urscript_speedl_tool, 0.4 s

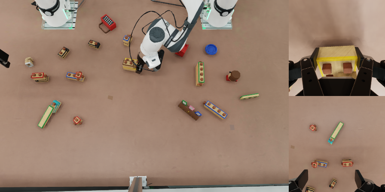R -506 608 314, 3 100 -1, -100 3 3, 88. L -17 1030 533, -24 97 6, -25 0 -97, 65. Camera 1050, 1 95 32, 100 -2 0

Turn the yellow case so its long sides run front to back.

speedl(in_tool([0.000, 0.000, 0.000, 0.00, 0.00, 0.00]), a=5) # right
rq_move(0) # right
speedl(in_tool([0.001, -0.001, 0.002, 0.00, 0.00, 0.00]), a=5) # left
rq_move(185) # left
